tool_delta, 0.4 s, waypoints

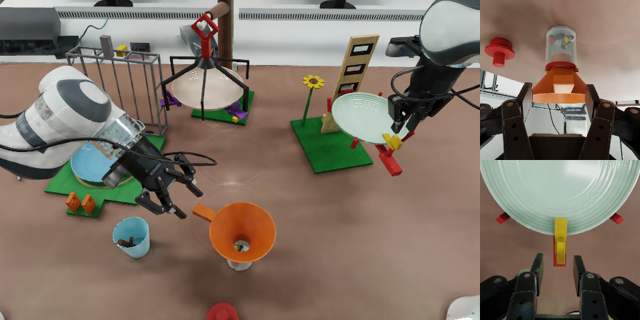R 381 466 502, 1 100 0, 97 -1 23, 30. L -89 572 360, 68 65 -35, 45 1 89, 56. Camera 728, 2 76 65, 100 -3 0

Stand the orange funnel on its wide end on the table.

R500500500500500500499 L499505526500499500499
